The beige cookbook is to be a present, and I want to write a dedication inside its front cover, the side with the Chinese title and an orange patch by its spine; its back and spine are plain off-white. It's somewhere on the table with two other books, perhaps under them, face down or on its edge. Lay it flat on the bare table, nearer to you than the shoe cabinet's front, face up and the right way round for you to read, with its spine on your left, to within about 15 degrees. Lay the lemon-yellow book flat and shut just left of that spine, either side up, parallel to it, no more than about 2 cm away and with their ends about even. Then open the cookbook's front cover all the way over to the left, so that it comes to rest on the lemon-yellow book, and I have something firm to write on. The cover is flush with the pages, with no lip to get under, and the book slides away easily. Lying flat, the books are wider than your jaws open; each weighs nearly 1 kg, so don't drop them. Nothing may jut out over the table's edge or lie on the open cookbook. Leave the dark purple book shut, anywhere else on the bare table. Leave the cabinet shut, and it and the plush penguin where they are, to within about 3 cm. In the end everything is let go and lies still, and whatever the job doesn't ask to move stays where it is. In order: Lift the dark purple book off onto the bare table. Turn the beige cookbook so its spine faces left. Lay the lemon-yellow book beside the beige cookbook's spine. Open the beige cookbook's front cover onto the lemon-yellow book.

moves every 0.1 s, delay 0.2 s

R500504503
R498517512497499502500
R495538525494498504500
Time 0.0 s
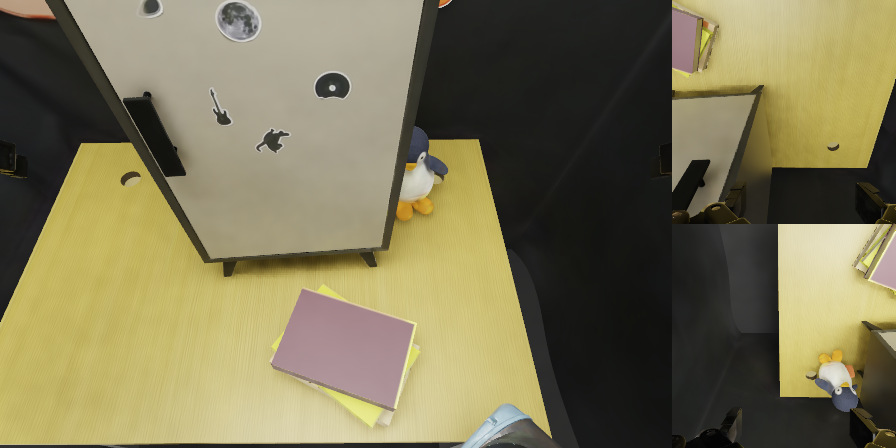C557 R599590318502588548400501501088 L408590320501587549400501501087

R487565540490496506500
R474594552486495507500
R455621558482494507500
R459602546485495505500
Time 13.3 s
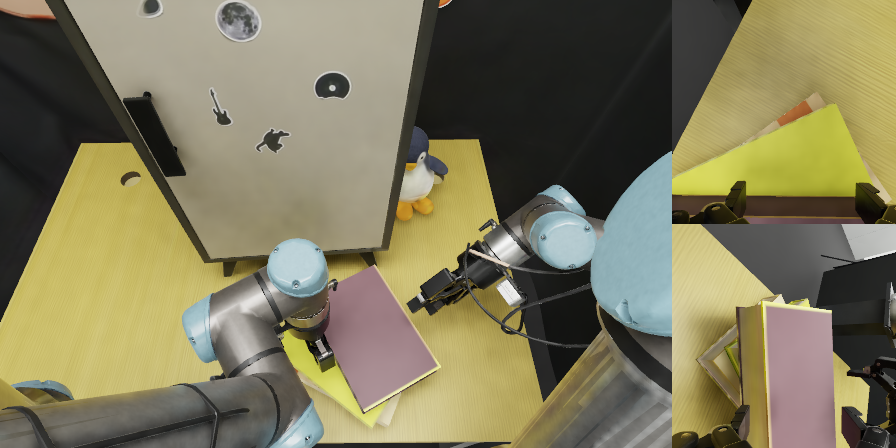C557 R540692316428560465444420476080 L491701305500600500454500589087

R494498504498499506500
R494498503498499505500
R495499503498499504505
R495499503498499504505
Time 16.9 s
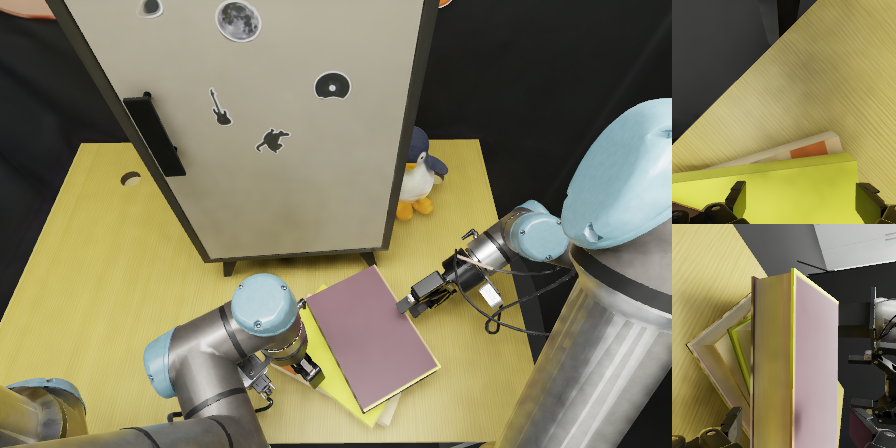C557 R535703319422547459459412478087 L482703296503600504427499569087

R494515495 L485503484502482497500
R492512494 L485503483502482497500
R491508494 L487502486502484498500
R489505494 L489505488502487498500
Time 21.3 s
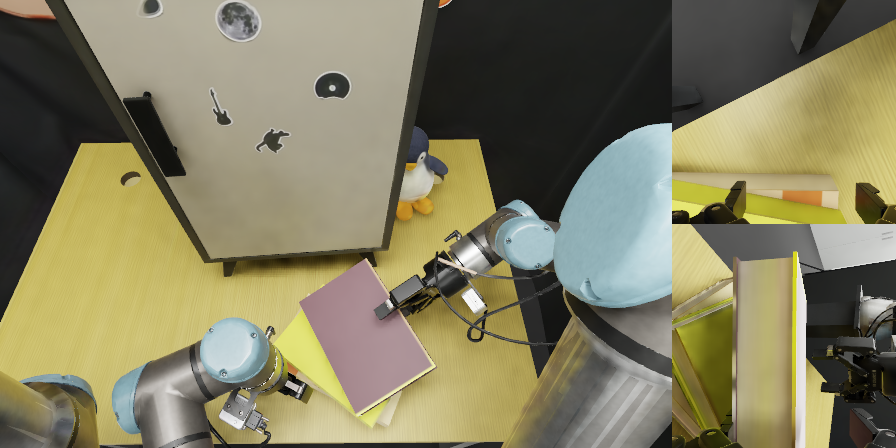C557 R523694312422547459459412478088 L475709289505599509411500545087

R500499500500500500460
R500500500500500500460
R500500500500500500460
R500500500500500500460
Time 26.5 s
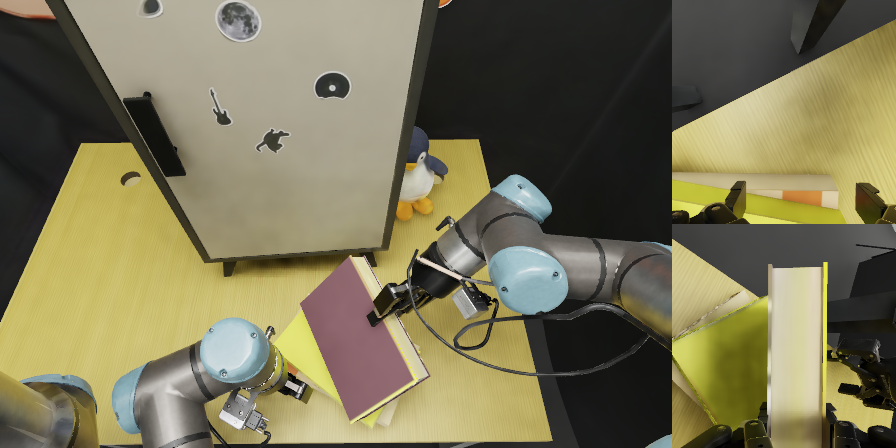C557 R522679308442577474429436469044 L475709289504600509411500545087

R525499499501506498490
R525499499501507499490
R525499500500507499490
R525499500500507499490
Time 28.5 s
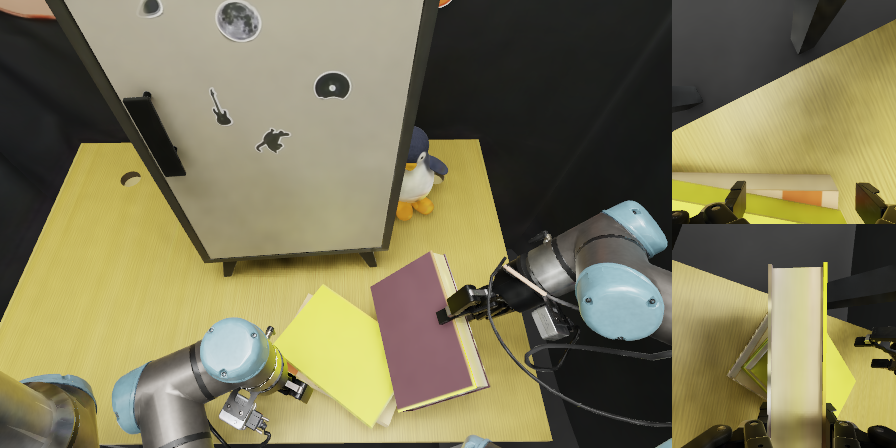C557 R552678307439579491422439488044 L475709289504600509411500545087

R525502500499506501490
R525502500499506501490
R525502499499506501490
R525502499500506501490
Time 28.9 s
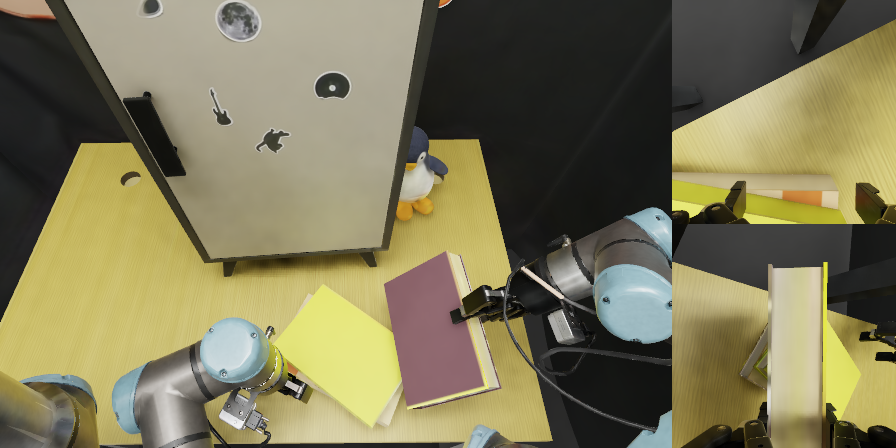C557 R558679308438579494422438491044 L475709289504600509411500545087

R524504499500505502490
R523506500500505502490
R523508500500504502490
R518508500499503502490
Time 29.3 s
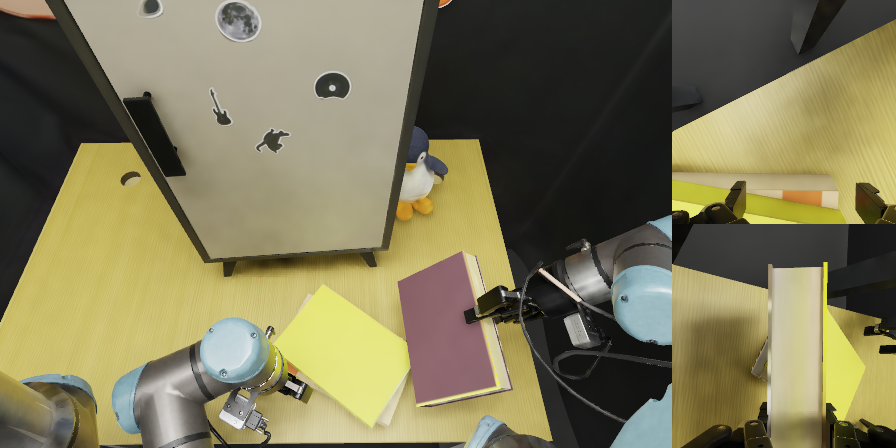C557 R564679308438578497422437495044 L475709289504600509411500545087

R517510500499503502490
R516512500499502502490
R517514501500502503490
R517516501500502503490
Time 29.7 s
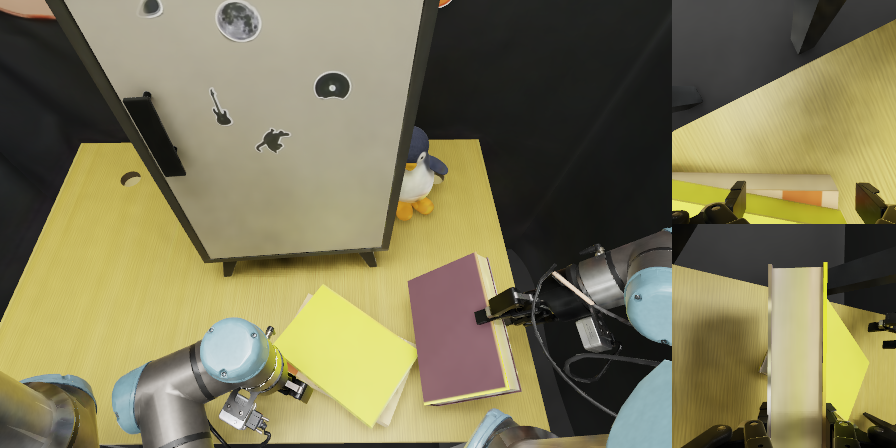C557 R569681308436577498423436498044 L475709289504600509411500545087

R518517501500502503490
R518518501500502503490
R517518500500502503490
R516519500500501503490
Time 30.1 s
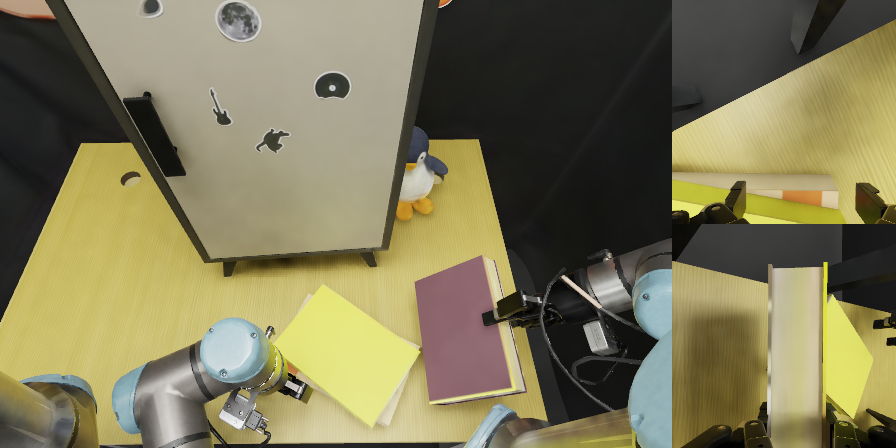C557 R573684308435576499424435499044 L475709289504600509411500545087

R514520500500501503490
R513521500
R510517500
R507519500
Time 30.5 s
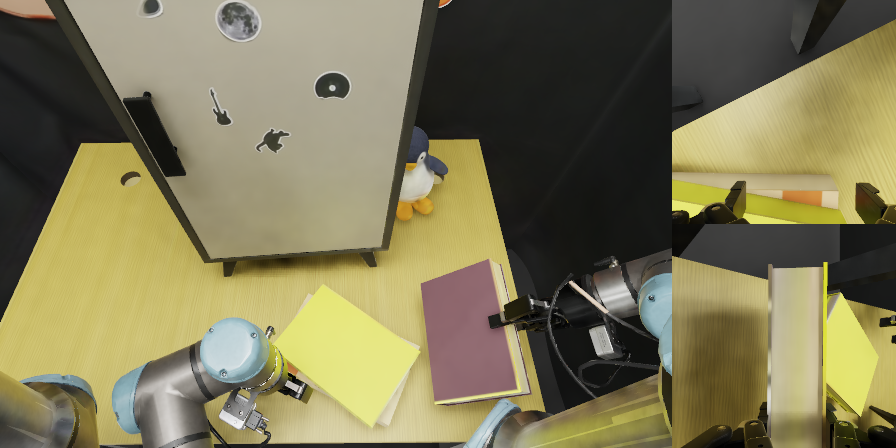C557 R576689308433574500426433500044 L475709289504600509411500545087

R505520500
R503522500
R502524500
R502524500
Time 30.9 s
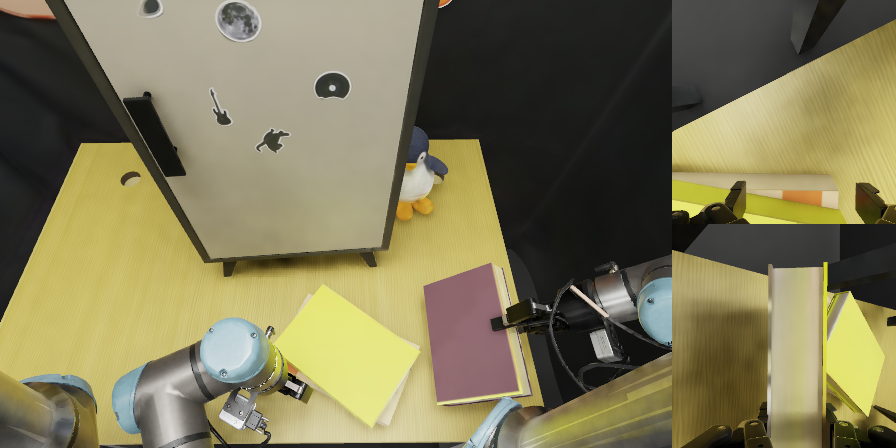C557 R579693308432574500426432500044 L475709289504600509411500545087

R502521499
R501518499
R501513499499501501514
R500508499499501501514
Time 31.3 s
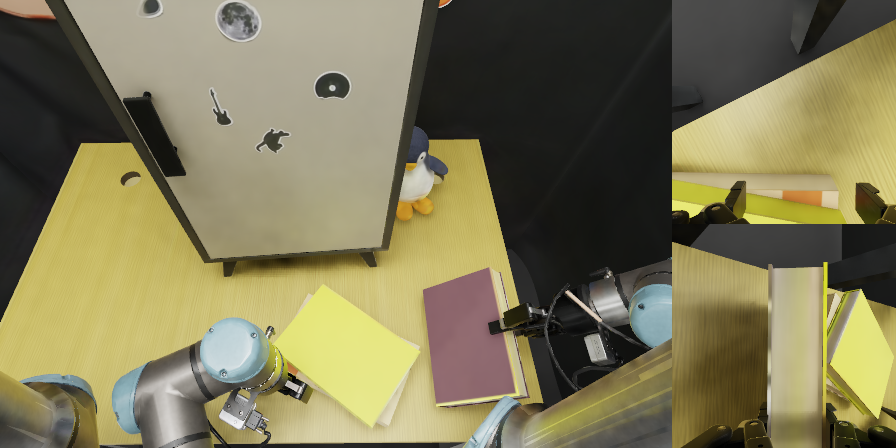C557 R579699309432574500426432500044 L475709289504600509411500545087

R500505499499501501514
R500503499500500501514
R500502500500500501509
hold
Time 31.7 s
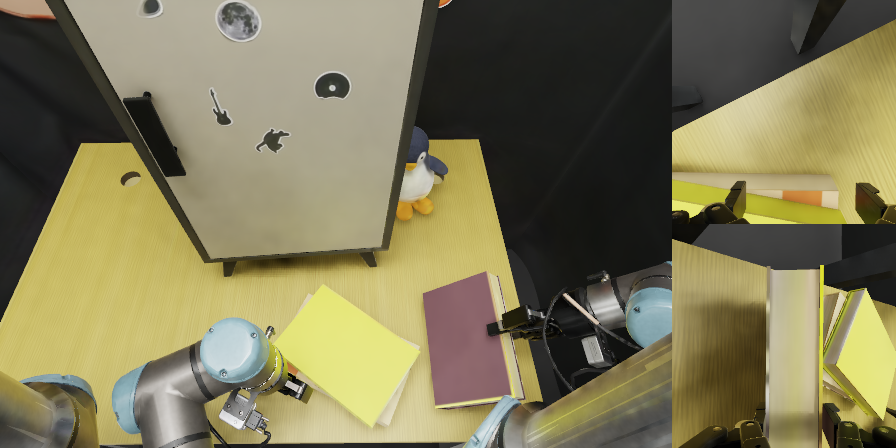C557 R579701308432573500427432500053 L475709289504600509411500545087

hold
hold
hold
hold
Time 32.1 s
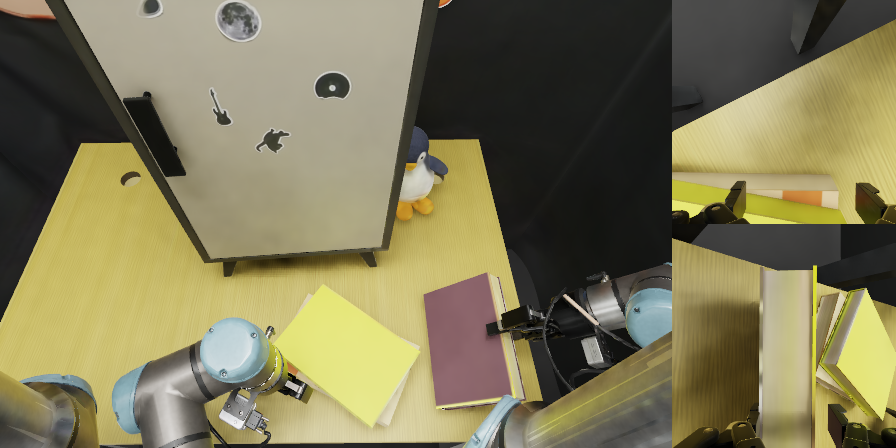C557 R579701308432573500427432500057 L475709289504600509411500545087

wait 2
R499503500500500500510
R499507500500500501510
R498510500500500501520
R497513500500500502520
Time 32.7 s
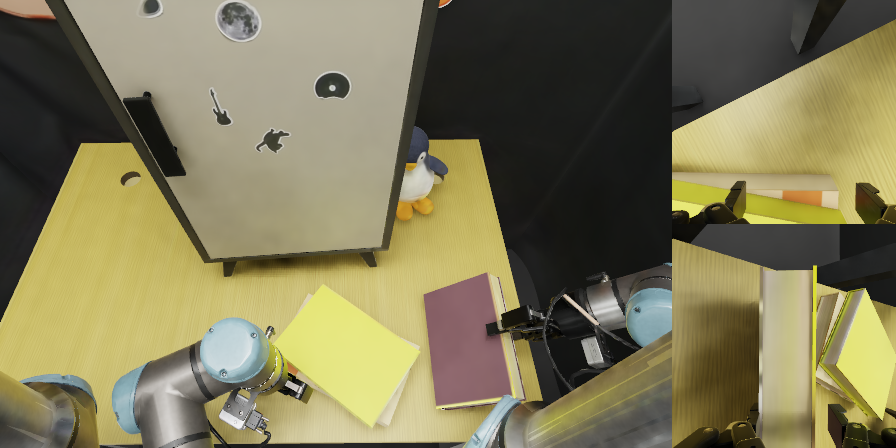C557 R579702308431573500427431500057 L475709289504600509411500545087

R497514499500500502521
R497515499500500503520
R501517499500500502511
R504519499500500502510
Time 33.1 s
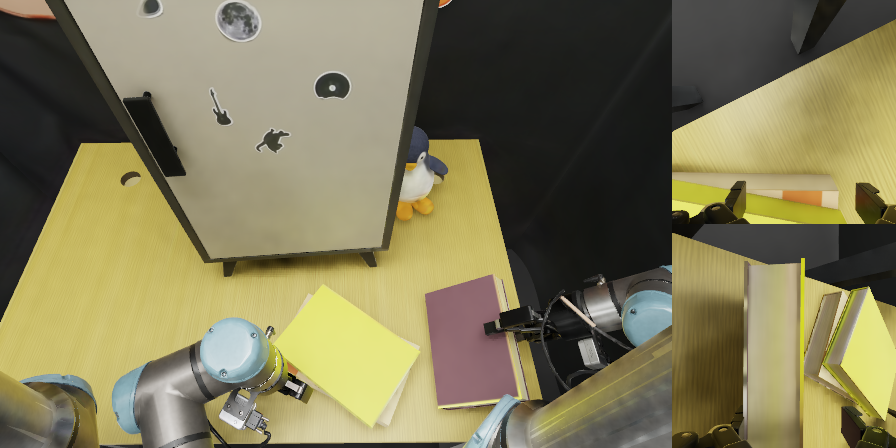C557 R579704309430572500428430500077 L475709289504600509411500545087

R508520499
R510521499
R512522499
R512522499
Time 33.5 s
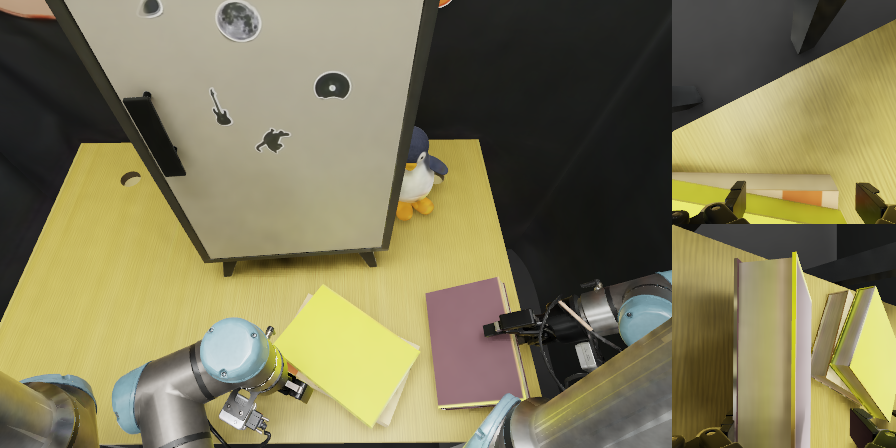C557 R580709308429571501429429500088 L475709289504600509411500545087

R512522499
R511519499
R511519499
R511520499
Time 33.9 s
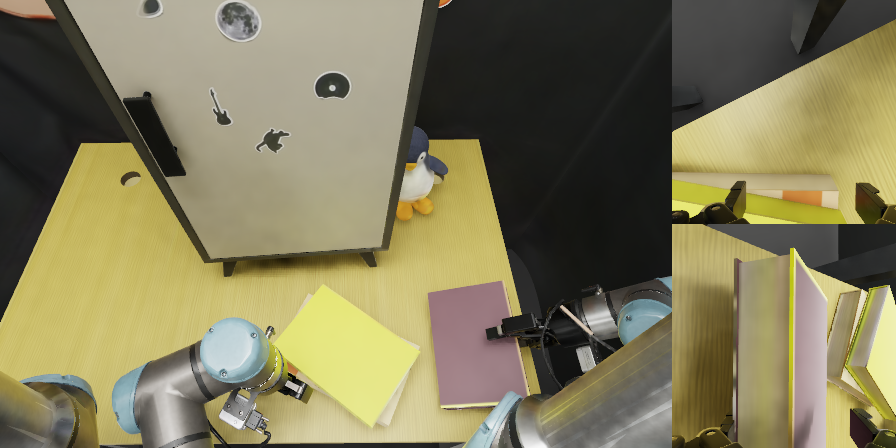C557 R582713308429570501430429500088 L475709289504600509411500545087

R511521500
R510520500
R512516500
R514511499
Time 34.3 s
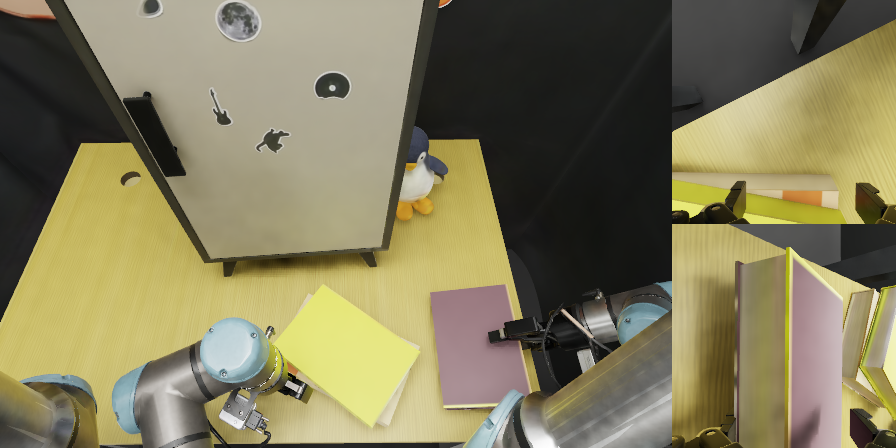C557 R585718308429570501430429500088 L475709289504600509411500545087

R518507499
R521503499
R518501499
R515497499
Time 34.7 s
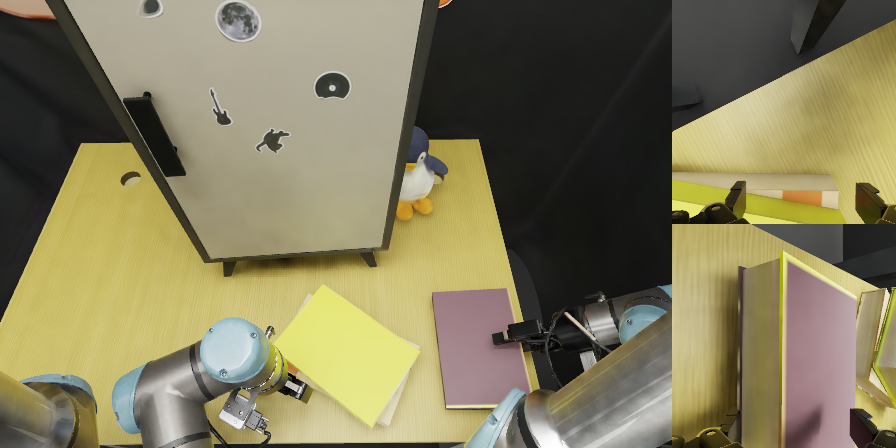C557 R588721308429570501430429500088 L475709289504600509411500545087

R512492499
R509487499
R508482500
R506478500
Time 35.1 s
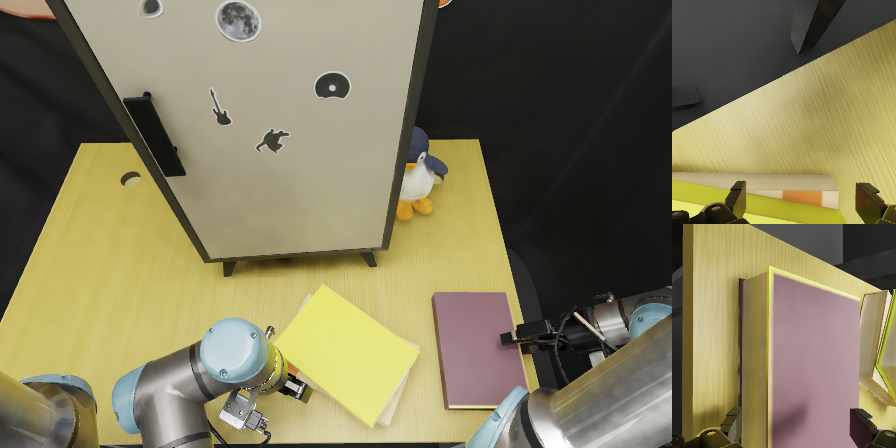C557 R592721308429570501430429501088 L475709289504600509411500545087

R504481500
R502482500499501498500
R499483500499501497500
R495485501498502495500
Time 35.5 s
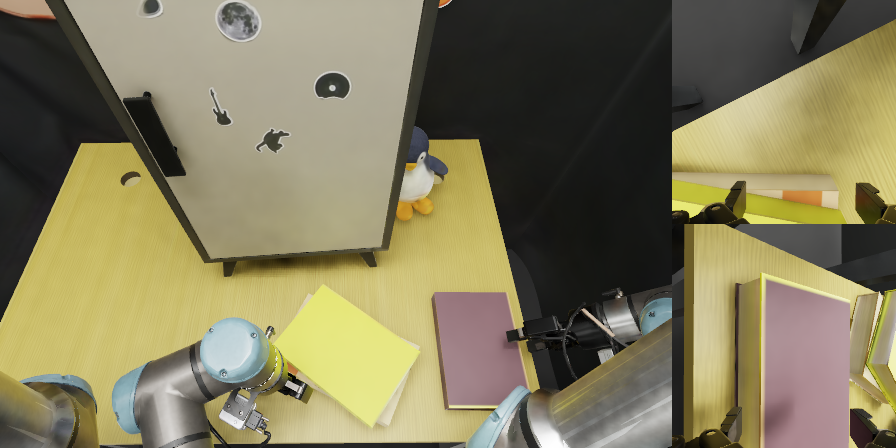C557 R593716308429570501430429501088 L475709289504600509411500545087

R491486501497503494500
R486489502497504492500
R483492503496505490500
R480494503496506489500
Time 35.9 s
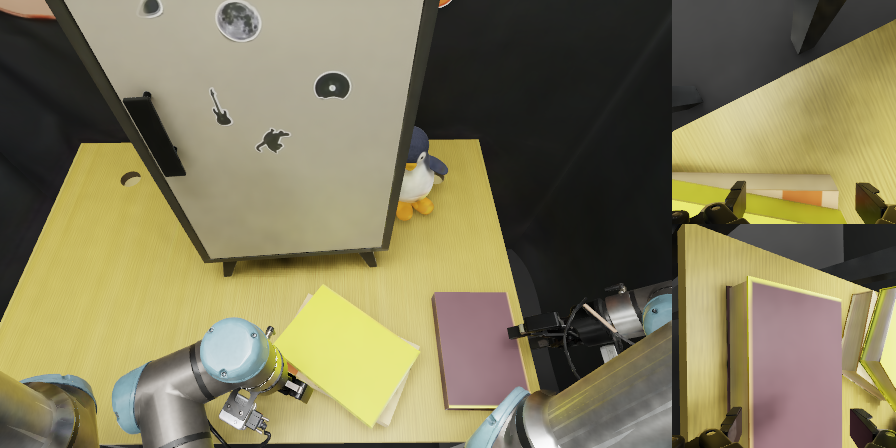C557 R593713309431572501428431502088 L475709289504600509411500545087

R478495503495506488500
R480496503496505489500
R480496503496505489500
R479496503496505489500
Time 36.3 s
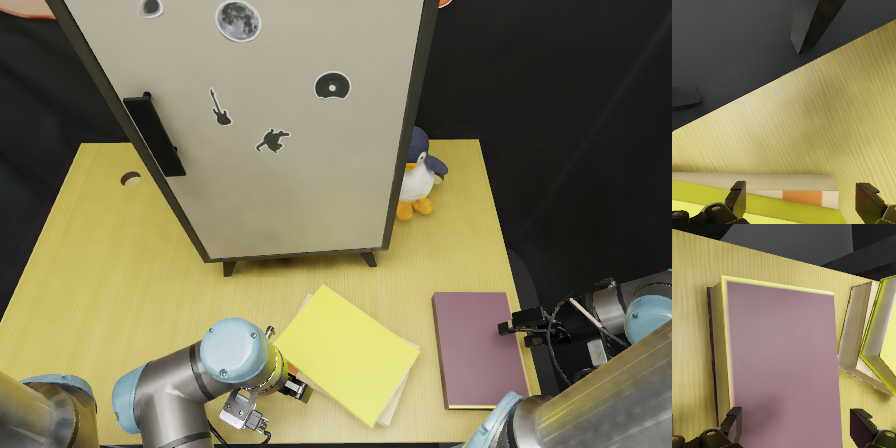C557 R588711310438578501422438508088 L475709289504600509411500545087

R478496503495506489500
R478497503495506488500
R480497503496505490500
R480498503496505490500
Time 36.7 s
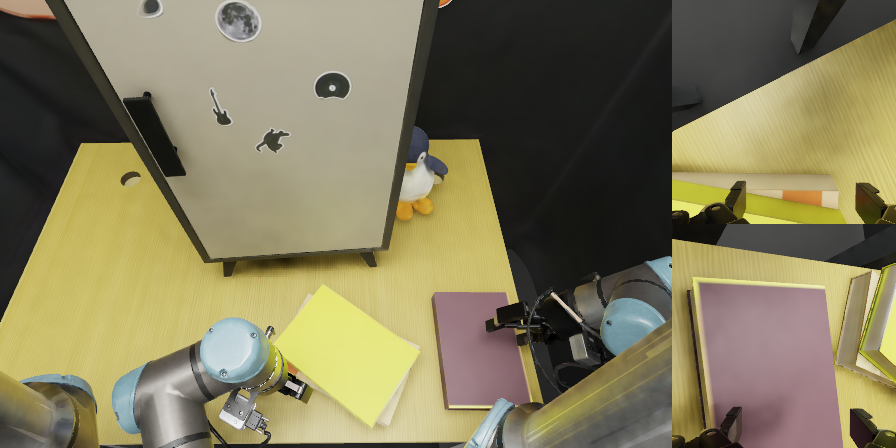C557 R583710311445584501417446514088 L475709289504600509411500545087

R479499503496505490500
R478499503496505489500
R477500503496505489500
R477500503496505489500
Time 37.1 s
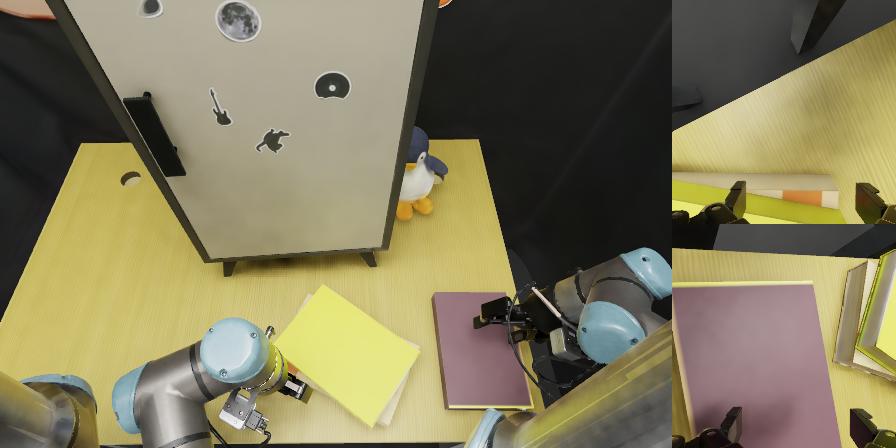C557 R578710312452588500414453520088 L475709289504600509411500545087

R482500503497504491500
R481501503497504492500
R481502503497504492500
R479502503497504492500
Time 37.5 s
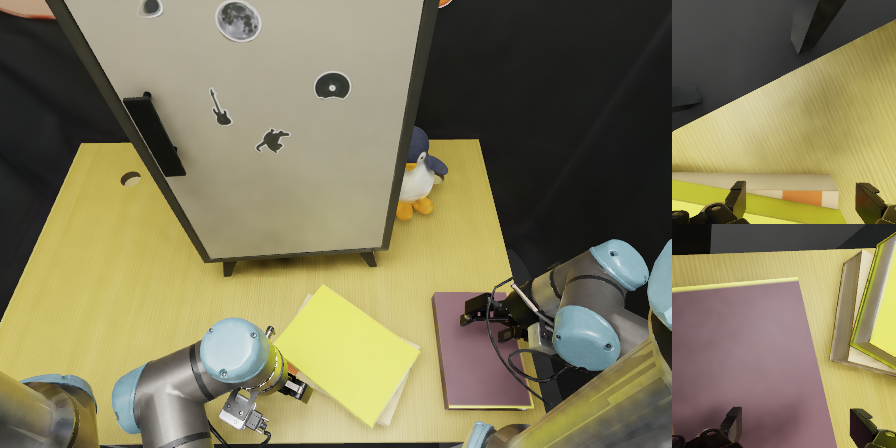C557 R573710312460592499411462525088 L475709289504600509411500545087

R478503503497505491500
R477504503496505491500
R477504503496505491500
R477504504497504491500
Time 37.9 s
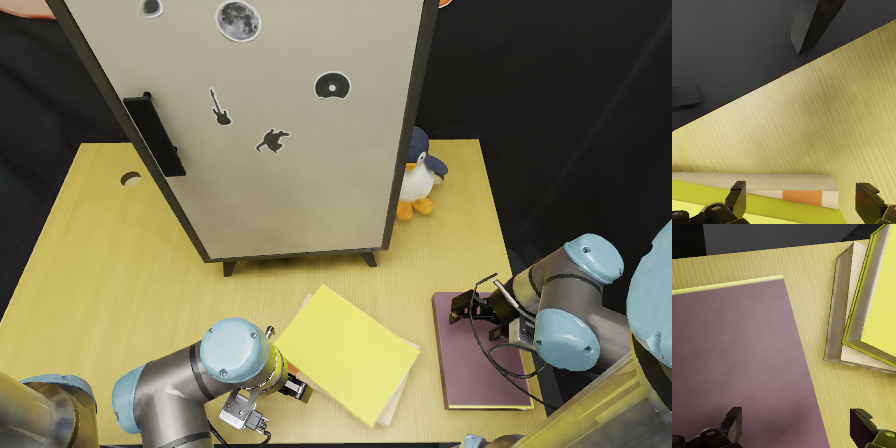C557 R568710313466594498410468529088 L475709289504600509411500545087

R477504504497504492500
R477505504497504492500
R477505504497504492500
R478505504497504492500
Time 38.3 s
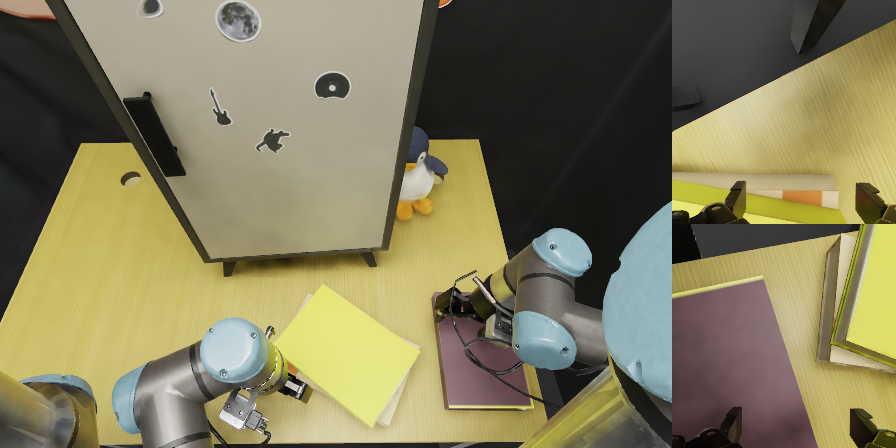C557 R563711314473596496409476533088 L475709289504600509411500545087

R478505504497504492500
R480505504497504492500
R483504504498503493500
R484504503498503494500
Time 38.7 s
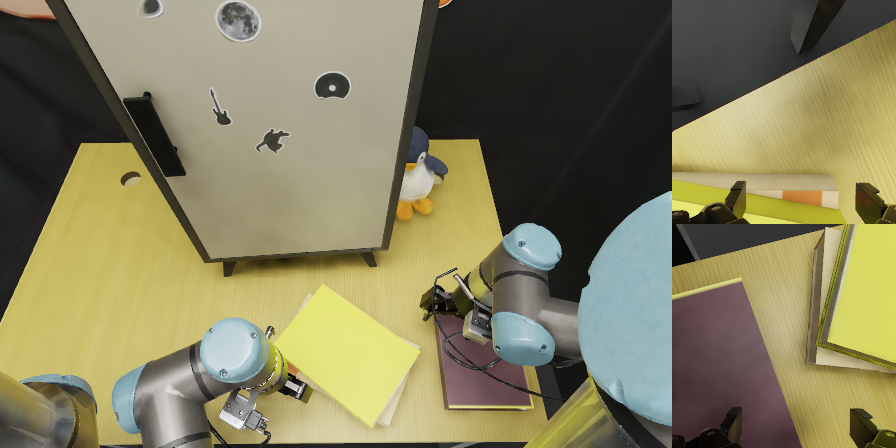C557 R557712315479598494409482537088 L475709289504600509411500545087

R486503503498503494500
R486503503498503495500
R487503502498503495500
R488503502498502495500
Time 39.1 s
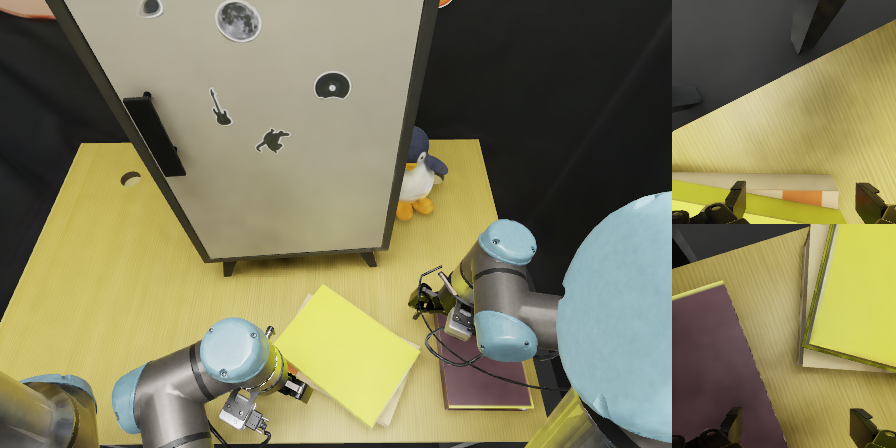C557 R553713316484598493409488539088 L475709289504600509411500545087

R489502502498502496500
R491502501499502496500
R492502501499502497500
R493502501499501497500
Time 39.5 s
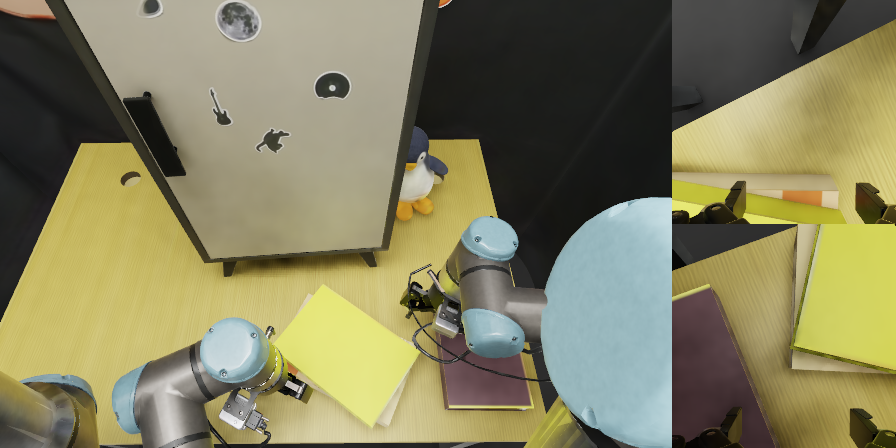C557 R550714317487599492409492541088 L475709289504600509411500545087

R493502501499501497500
R494502501499501497500
R494501501
R495501501
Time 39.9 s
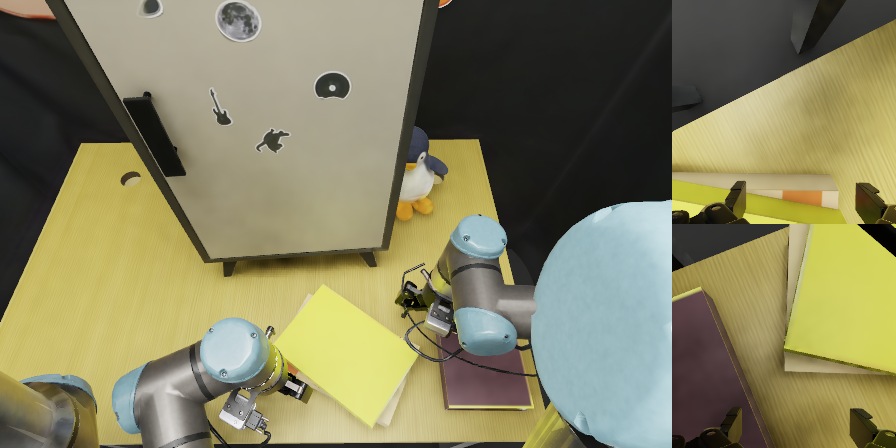C557 R548714317490599491410494543088 L475709289504600509411500545087

R496501501499501498500
R496501500
R496501500
R496501500
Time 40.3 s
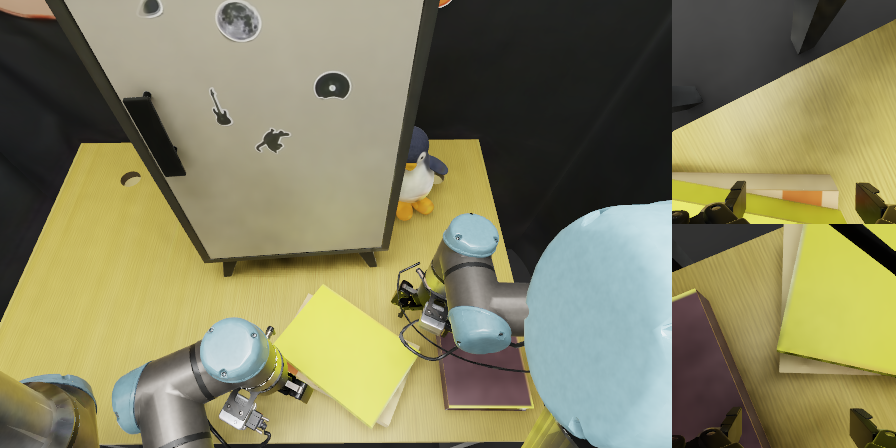C557 R547714317491599490410496543088 L475709289504600509411500545087

R496501500499501498500
R496501500
R497501500
R497501501
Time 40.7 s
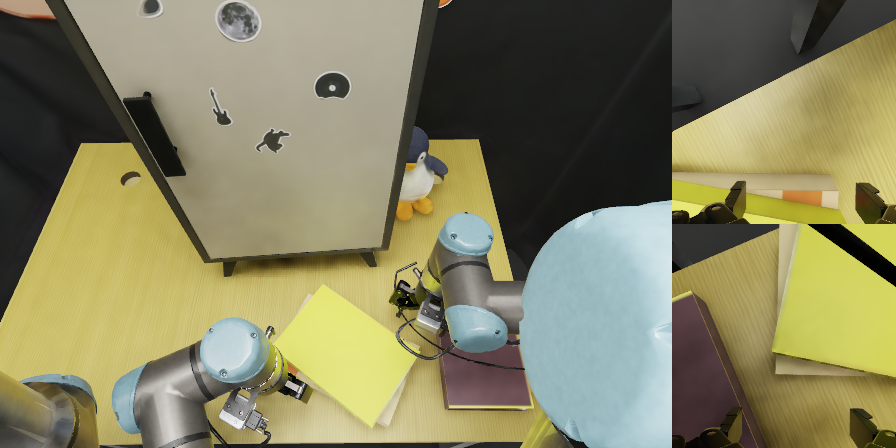C557 R546715317492599490410497544088 L475709289504600509411500545087

R497501501500501498500
R497501501
R497501500
hold
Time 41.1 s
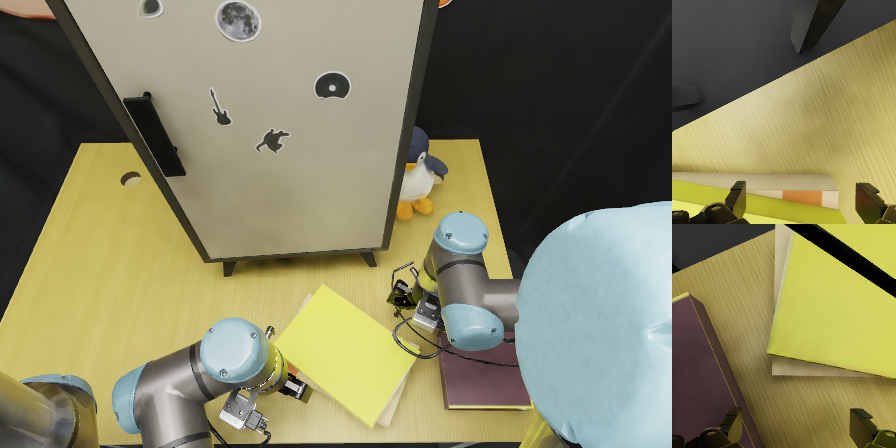C557 R545715318493599489410499544088 L475709289504600509411500545087

hold
hold
hold
hold
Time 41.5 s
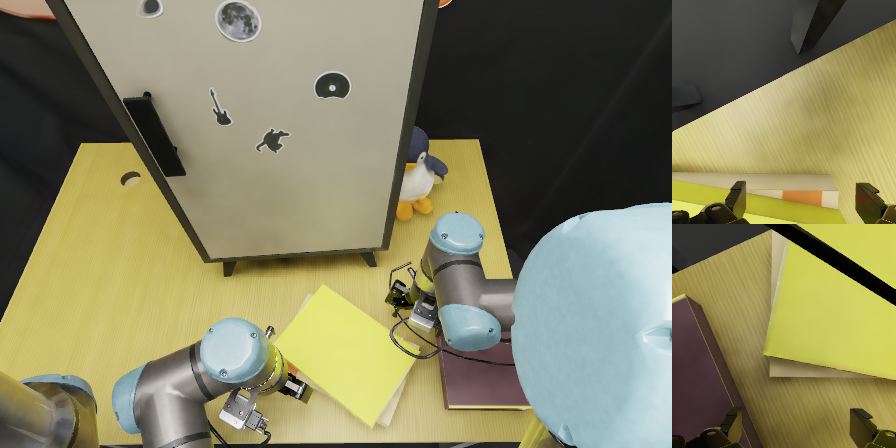C557 R544715317494599489411499545088 L475709289504600509411500545087

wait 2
R500504500499500500460 L500505500500500500460
R500508499499500500460 L500511501500500500460
R500511499499500500460 L501517501500500500460
R500513499 L501521501
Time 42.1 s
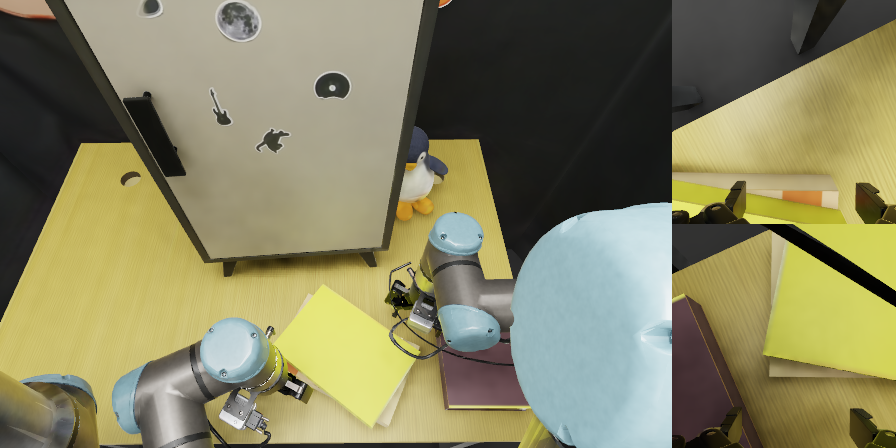C557 R544715317494599490411500545088 L475709289504600509411500545087

R500515498500500500460 L501523502500500500460
R499516498500500500460 L501524502500500500460
R499516497500500500460 L501525502500500500460
R499517497500500500460 L500525502500500500460
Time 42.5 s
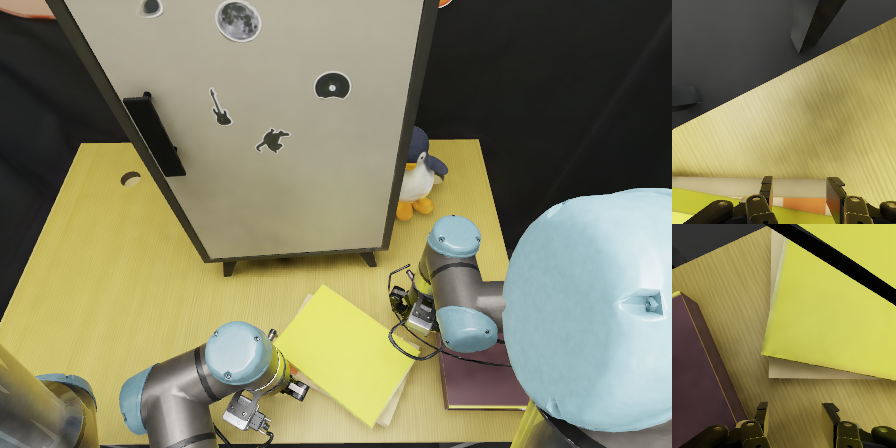C557 R544718317494599489411500545048 L476713289505599509411500545047

R499517497500500500468 L501525502500500500467
R499515497500500500484 L501522502500500500482
R499514497500500500492 L501522502500500500492
R499514496500500500493 L501522503500500500493
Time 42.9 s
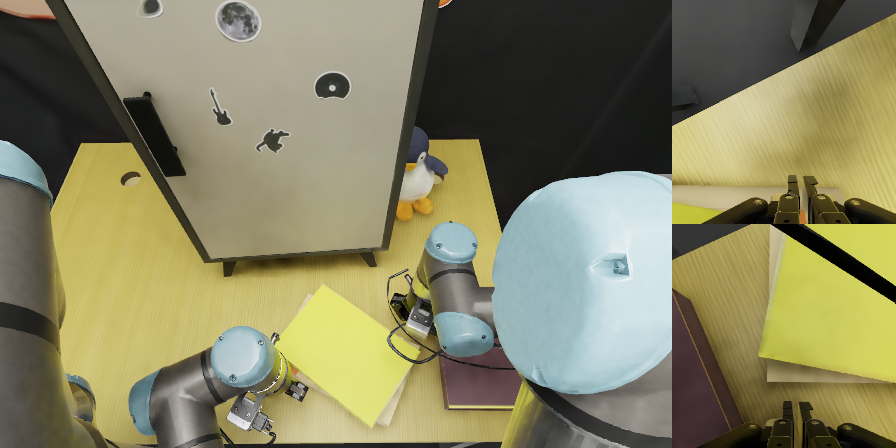C557 R544722317494599489411500545008 L476719289504600509411500545007

R499514496 L501521503
R498512494 L502518504
R497510493 L504514506
R496506490 L505510509
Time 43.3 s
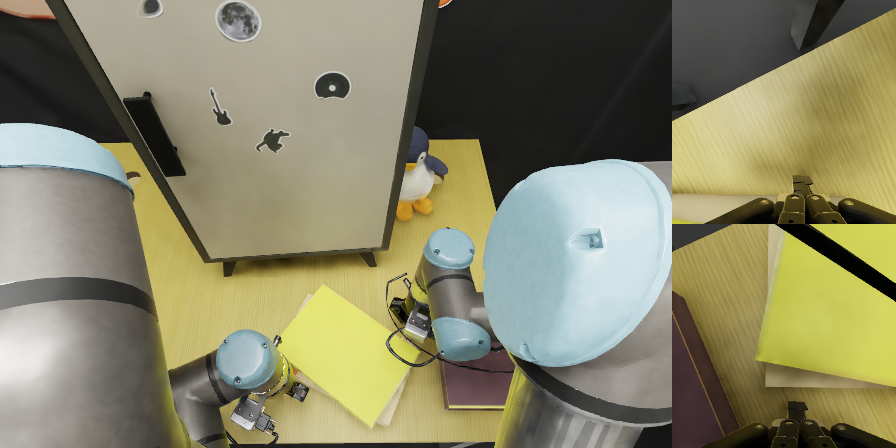C557 R544725317495599489411500545000 L476724290504600509411500545000

R496504488 L506506511500501500500
R498502485500505500500 L504503515500505500500
R500501483500510500500 L501502519500510500500
R502501482500514500500 L499501521500513500500
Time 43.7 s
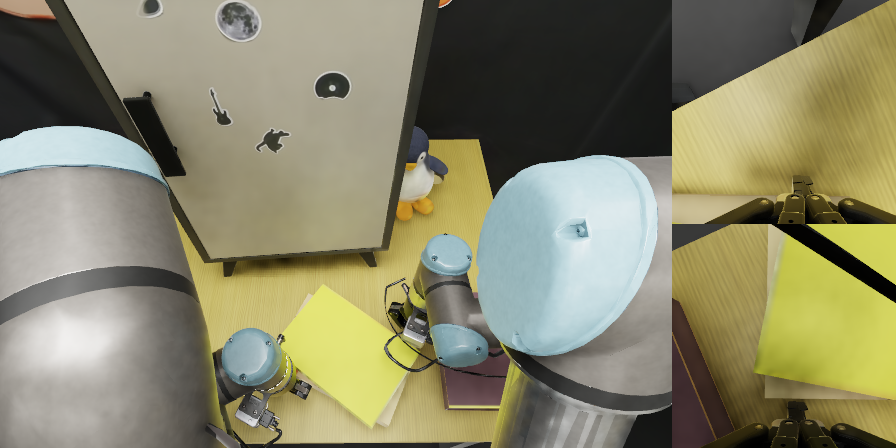C557 R543727315495599490411500545000 L477727291504599509411500545000

R503500483500515500500 L498501522500515500500
R504499482499516501500 L499500523500516500500
R503499480499517501500 L500500524500517500500
R503499479499518501500 L500500524500518499500
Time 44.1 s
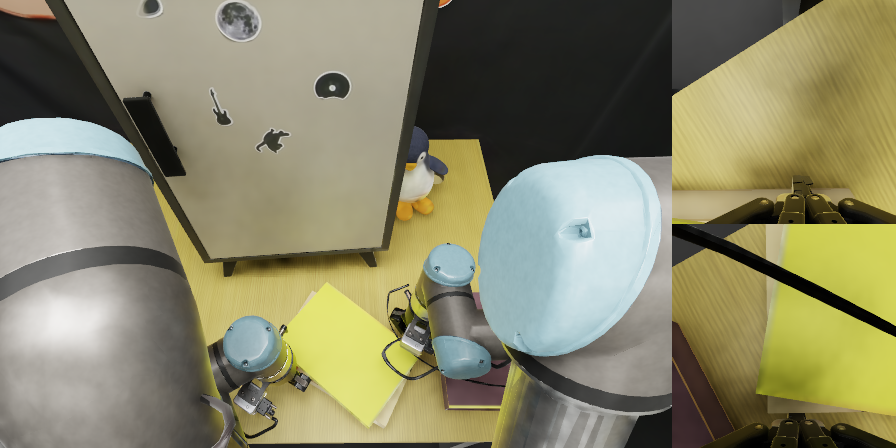C557 R543728311494599490415500553000 L477727296505600508415500553000

R502499482500516501500 L500500521500516499500
R501500481500516500500 L501500522501516499500
R500500480500517500500 L501500522501517500500
R499500478500518500500 L502500523501518500500
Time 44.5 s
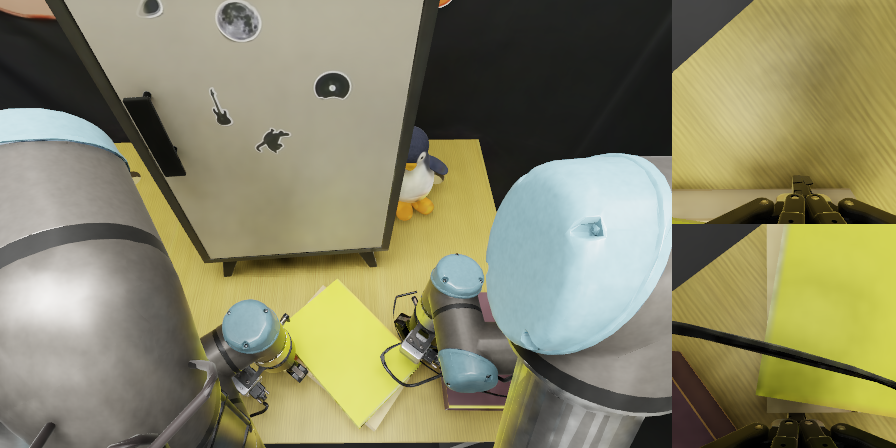C557 R544728306492599491424500565000 L477727302507600507424500565000

R499500481500516500500 L502500520500516500500
R497499480500516501500 L502500519500516500500
R495499480500516501500 L502500518500516500500
R494499478500517501500 L501500518500517500500
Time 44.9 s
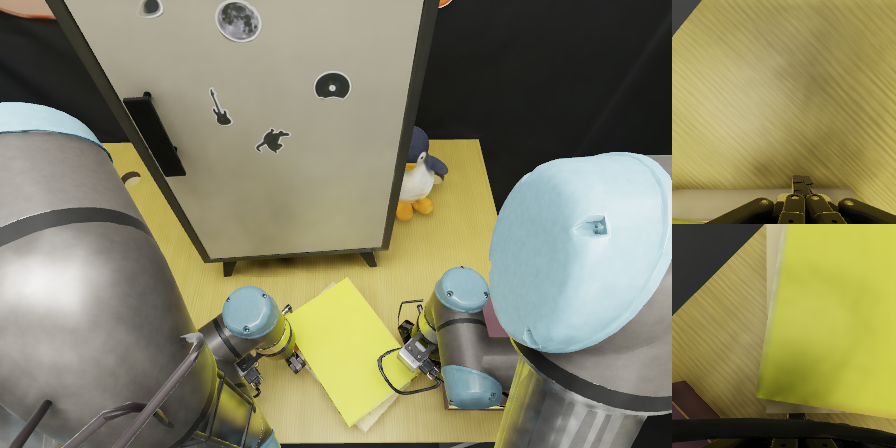C557 R544728302492599492434500575000 L477727307508599507434500575000

R493499478500517501500 L501500518500516500500
R491499478500516501500 L501500517500516500500
R489500477499516500500 L500500516500516500500
R487500477499515500500 L500500515500516500500
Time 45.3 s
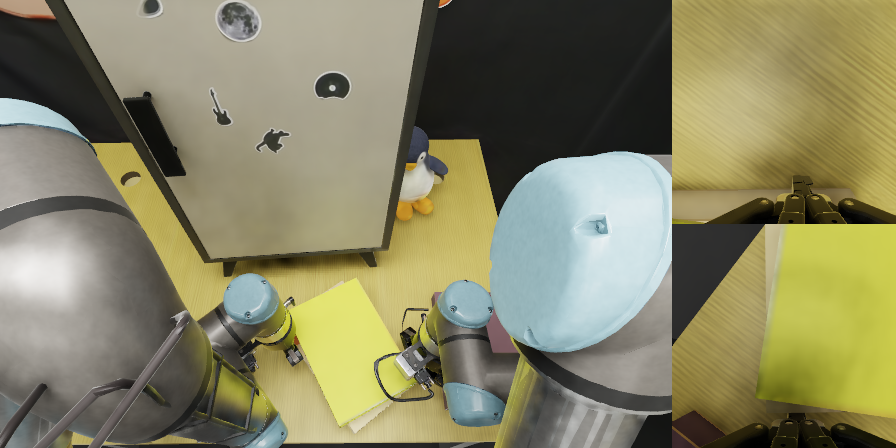C557 R544728297490599494445500583000 L477727311508599506444500583000

R486500477499515500500 L499500515500516500500
R487500480499513500500 L499501512500513500500
R486500481500513501500 L499501511500512499500
R485500482500512501500 L498501510500512499500
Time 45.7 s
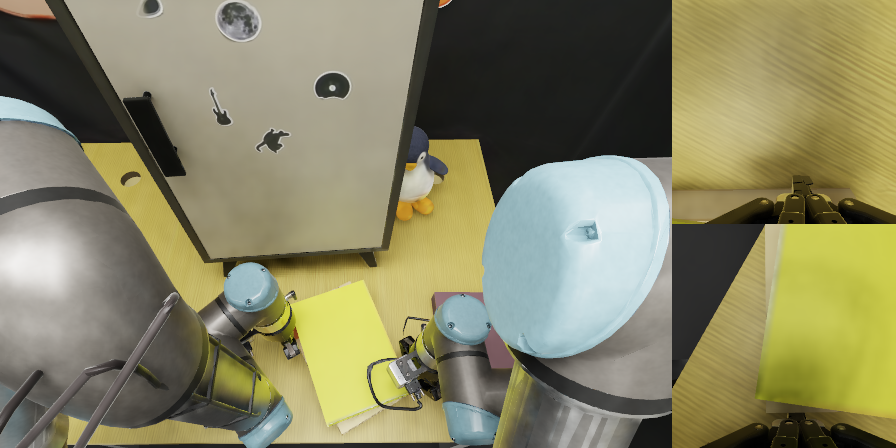C557 R541727292490599495456500590000 L477727315509599505456500590000

R483500482500512501500 L498500510500512500500
R482500481500512501500 L497500510500513500500
R481500481499513501500 L497500510500513500500
R485500485499510500500 L497500508500510500500
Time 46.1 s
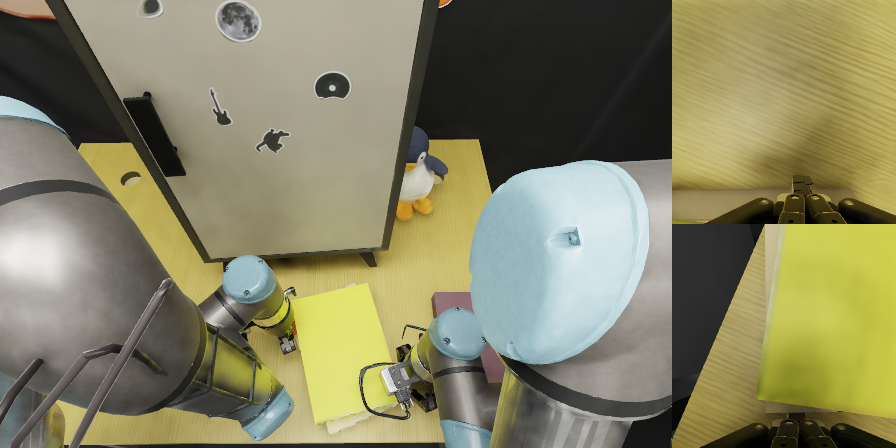C557 R538727288489599496465500594000 L476727317510599504465500594000

R484500486499510500500 L497500508500510500500
R484500486500510500500 L497500508500510500500
R482500486500510500500 L497501509500510500500
R480500485500511501500 L496501509500511500500
